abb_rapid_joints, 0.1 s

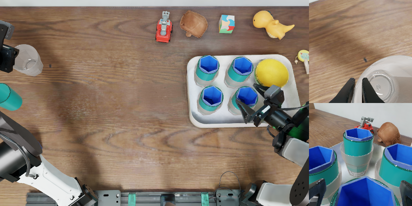R joints -28 89 20 40 -67 -27, 321 -253 138, 75 63 -20, 64 -77 0, 80. L joints 36 114 103 -51 30 48, 438 471 206, 62 -16 -77, -31 -95 -6, 9. Camera 35 51 906, 32 -1 -95, -1 -100 1
T_ROB_R: MoveAbsJ [-28.5,89.4,19.7,40.4,-66.5,-26.7], vmax, fine, tool0;
T_ROB_R: g_MoveTo 79.7;
T_ROB_L: MoveAbsJ [35.5,114.4,103.3,-51.2,30.2,48.5], vmax, fine, tool0;
T_ROB_L: g_MoveTo 9.2;

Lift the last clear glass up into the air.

T_ROB_R: MoveAbsJ [-28.4,89.7,19.8,40.4,-66.5,-26.6], vmax, fine, tool0;
T_ROB_R: g_MoveTo 79.9;
T_ROB_L: MoveAbsJ [32.1,109.6,99.2,-52.0,30.5,51.5], vmax, fine, tool0;
T_ROB_L: g_MoveTo 0.0;
